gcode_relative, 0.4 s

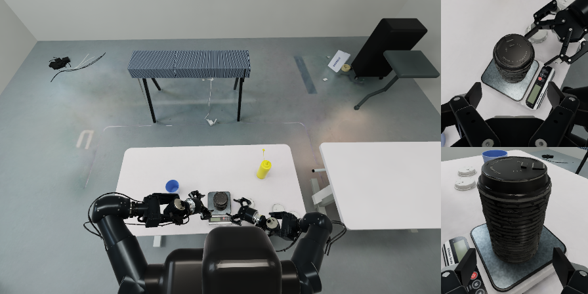R 318 -65 97, 45 78 -44, 87 -50 0, 86. L 310 55 216, 28 -50 -82, -87 -49 0, 87. Camera 56 4 1252, 49 -1 -87, -2 -100 1

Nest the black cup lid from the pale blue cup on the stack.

T1 G91 G1 X-7.5 Y-12.3 Z13.6 A0.0 B0.0 C0.0 S87.4
T2 G91 G1 X-3.1 Y6.5 Z6.7 A0.0 B0.0 C0.0 S87.4
